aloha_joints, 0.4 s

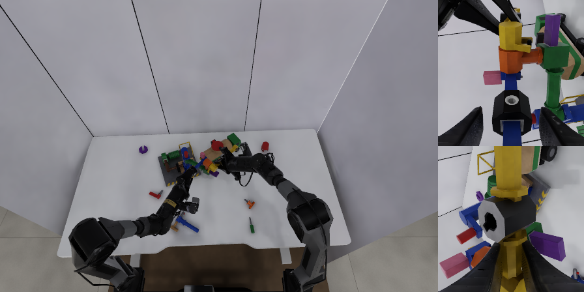R joints 25 108 -74 60 33 23, 403 -14 188, 36 68 -63, -51 -42 -75, 16. L joints -43 89 -25 -24 -55 109, 334 97 208, 91 -39 -14, -8 15 -98, 48. Camera -105 -28 1071, 56 1 -83, 2 -100 -1
[-0.754, 1.557, -0.441, -0.411, -0.967, 1.906, 0.48, 0.443, 1.877, -1.300, 1.051, 0.570, 0.394, 0.16]

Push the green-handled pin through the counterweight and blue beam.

[-0.833, 1.559, -0.511, -0.424, -0.796, 1.914, 0.49, 0.443, 1.877, -1.300, 1.051, 0.570, 0.394, 0.00]
